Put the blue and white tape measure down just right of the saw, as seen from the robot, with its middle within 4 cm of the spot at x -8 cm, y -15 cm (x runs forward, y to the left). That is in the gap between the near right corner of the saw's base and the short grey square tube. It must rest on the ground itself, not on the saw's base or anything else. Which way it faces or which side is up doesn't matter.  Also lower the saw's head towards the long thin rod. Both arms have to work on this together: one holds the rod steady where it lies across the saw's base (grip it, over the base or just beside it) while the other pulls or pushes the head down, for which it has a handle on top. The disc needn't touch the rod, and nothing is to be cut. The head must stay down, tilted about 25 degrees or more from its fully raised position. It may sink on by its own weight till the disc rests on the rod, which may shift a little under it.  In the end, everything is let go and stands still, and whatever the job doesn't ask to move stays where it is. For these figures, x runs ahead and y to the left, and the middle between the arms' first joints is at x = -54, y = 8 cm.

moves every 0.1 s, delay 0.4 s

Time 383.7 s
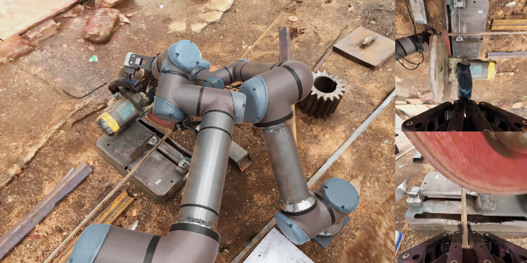C556 R476792452461579452422500563012 L457695429450576541436500423000

L514515488
L513515488
L513514489
L512513490
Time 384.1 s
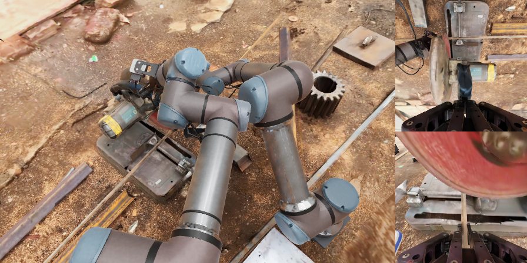C556 R476792452461579452422500563012 L461698427450576541436500423000

L511512491
L509510492
L508509493
L507508493
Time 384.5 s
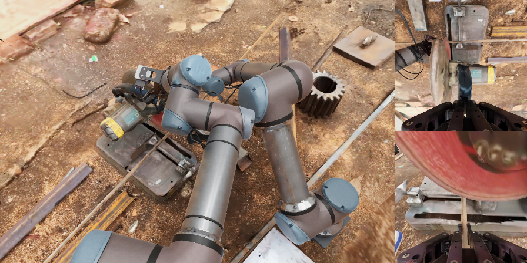C556 R476792452461579452422500563012 L464702424450576541436500423000

L506508494
L506507494
L505507494
L505506495
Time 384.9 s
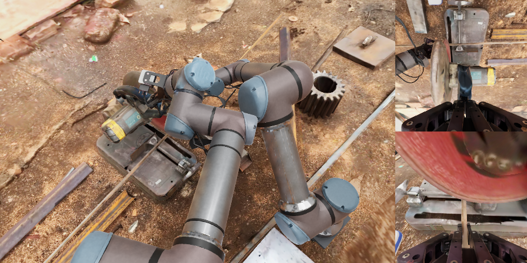C556 R476792452461579452422500563012 L466704422450576541436500423000

L504506495
L504505496
L504505496
L503504496
